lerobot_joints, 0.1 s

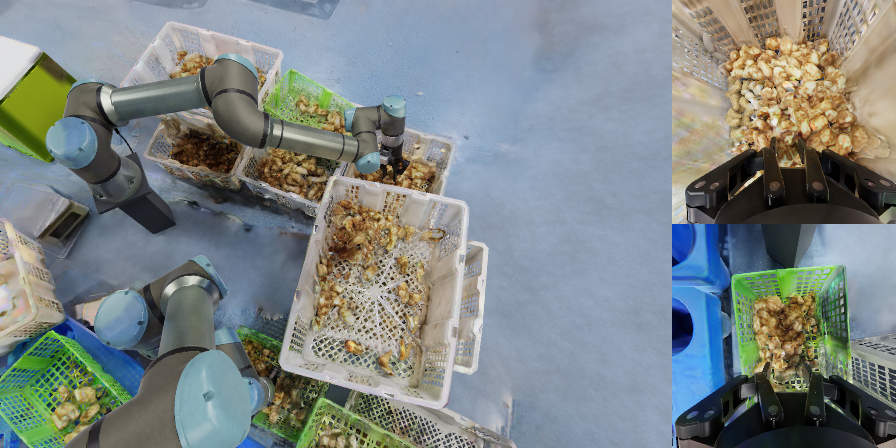R joints 5 -50 156 -197 -90 -27, 154 -502 158, 0 0 -100, 84 54 0, 55. L joints 67 -8 33 -119 -105 -57, 844 -37 115, -5 -26 -97, -56 81 -19, 37. Camera 348 -548 1290, 18 34 -92, 89 -46 0
{"right_j1.pos": 4.9, "right_j2.pos": -49.7, "right_j3.pos": 155.9, "right_j4.pos": -197.0, "right_j5.pos": -90.4, "right_j6.pos": -27.5, "right_grip.pos": 62, "left_j1.pos": 67.0, "left_j2.pos": -7.8, "left_j3.pos": 33.1, "left_j4.pos": -119.3, "left_j5.pos": -104.8, "left_j6.pos": -56.8, "left_grip.pos": 42}

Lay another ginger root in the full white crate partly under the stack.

{"right_j1.pos": 4.9, "right_j2.pos": -49.7, "right_j3.pos": 155.9, "right_j4.pos": -197.0, "right_j5.pos": -90.4, "right_j6.pos": -27.5, "right_grip.pos": 62, "left_j1.pos": 67.0, "left_j2.pos": -6.4, "left_j3.pos": 32.3, "left_j4.pos": -120.1, "left_j5.pos": -104.8, "left_j6.pos": -56.7, "left_grip.pos": 0}
